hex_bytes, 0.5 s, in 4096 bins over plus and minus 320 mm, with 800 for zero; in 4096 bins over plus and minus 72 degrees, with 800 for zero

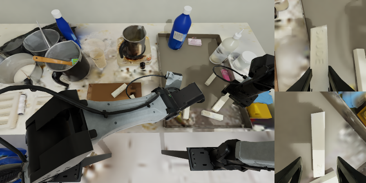R 434 531 216, 15 98 13, 68 -1 -73, 55. L 139 503 228, 19 76 63, 97 -5 -23, 24. Camera 599, 0 91 42, 100 0 0

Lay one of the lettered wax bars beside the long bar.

8008008008008008006D372A9478EA7D17FD846FFF
